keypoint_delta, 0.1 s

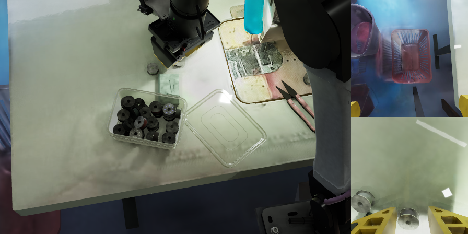R 4 703 447, -12 99 -4, 76 12 64, 31. L -469 411 302, -7 90 43, 99 0 16, 94. Camera 717, 0 91 42, 100 0 0

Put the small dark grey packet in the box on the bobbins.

R499479493497498494505500499 L500500500
